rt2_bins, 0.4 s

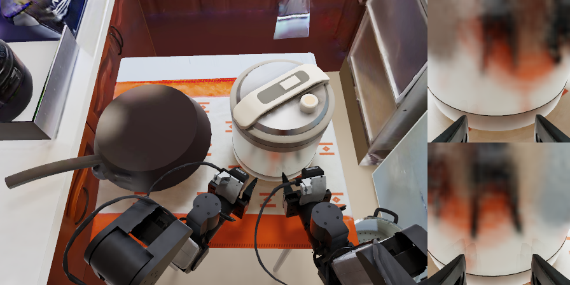R 322 -119 96, 95 22 -24, 22 -97 -1, 51. L 325 2 87, 80 -55 -23, -56 -83 1, 50. Camera -1 19 852, 49 7 -87, 2 -100 -7

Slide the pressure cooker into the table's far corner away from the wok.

0 128 128 128 128 128 128 126 128 128 128 129 128 128 125
